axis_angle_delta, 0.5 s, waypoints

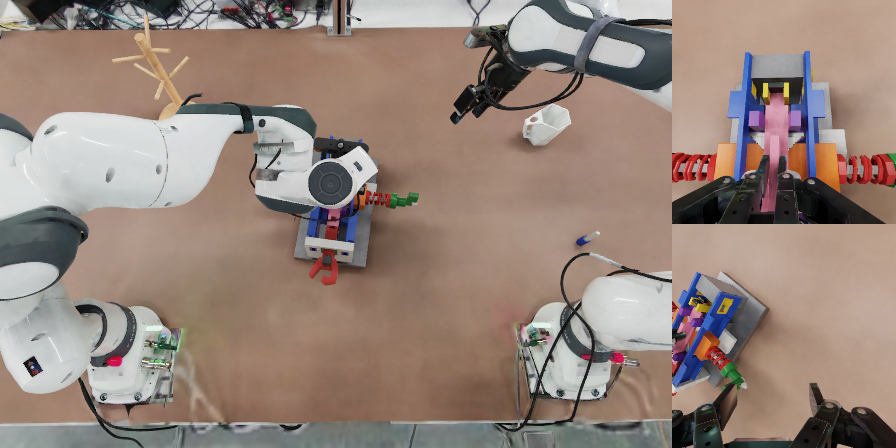R 450 -274 272, -13 33 -94, 48 -81 -35, 70. L 337 16 150, 43 -4 -90, -15 -99 -3, 10. Camera -86 22 1039, 34 0 -94, -1 -100 0

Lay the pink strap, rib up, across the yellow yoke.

right position: 0.0 0.0 -0.1; rotation: 0.79 0.62 0.01 0.1; gripper: 7.0
left position: -3.3 0.3 -0.3; rotation: -0.65 0.76 -0.07 2.0; gripper: 0.0
